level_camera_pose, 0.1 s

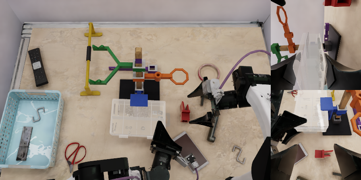R 179 809 284, -94 35 0, 0 0 100, 88. L 77 889 236, 31 3 95, -4 100 -1, 52. Camera 983, -2 92 40, 100 2 0
R545702321406535500500500600088 L519722309531503595496600499052

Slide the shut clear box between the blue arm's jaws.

R545702321406535500500500600089 L520722313532502595496600499011
